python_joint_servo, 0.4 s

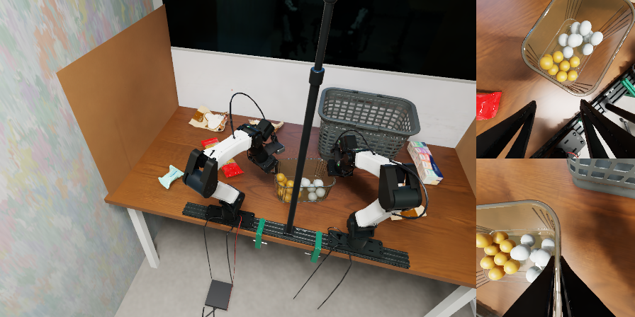R joints 20 70 41 -29 -5 6, 279 -135 122, 47 26 -85, 29 -95 -14, 7. L joints -27 53 48 -60 13 11, 175 122 181, 28 -37 -89, -65 -75 11, 60. Camera -691 41 1022, 71 18 -68, 25 -97 0
right.servo_j([0.346, 1.223, 0.710, -0.502, -0.093, 0.112])
right.gripper.move(0.007)
left.servo_j([-0.464, 0.932, 0.837, -1.051, 0.235, 0.196])
left.gripper.move(0.060)

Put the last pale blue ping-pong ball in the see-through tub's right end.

right.servo_j([0.345, 1.226, 0.702, -0.492, -0.080, 0.117])
right.gripper.move(0.000)
left.servo_j([-0.450, 0.919, 0.872, -1.065, 0.261, 0.224])
